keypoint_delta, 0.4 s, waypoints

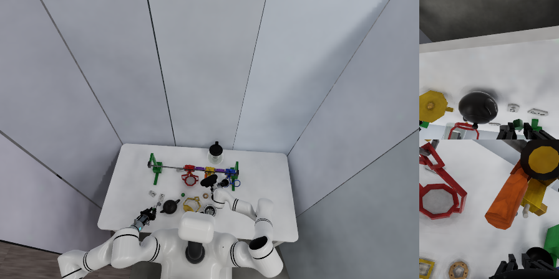R 83 1332 523, 3 83 55, 86 -29 41, 13. L -293 1337 369, 32 60 73, -94 13 31, 13. Camera 1409, 2 84 54, 100 -3 0

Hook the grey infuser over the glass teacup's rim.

R522471475442514464503500515 L531456486516502490491496505
